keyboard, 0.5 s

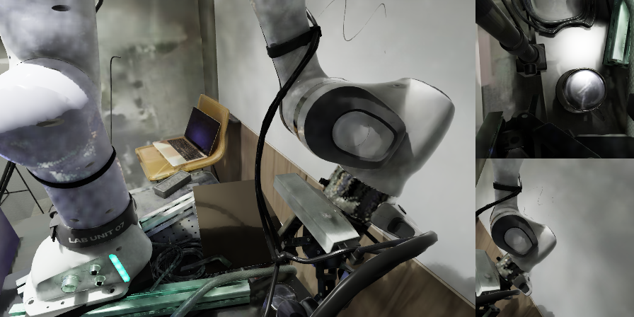R 94 392 257, -41 90 -15, -35 -1 94, 89. Camera 499, 0 49 87, 100 0 0

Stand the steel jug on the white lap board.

> s1
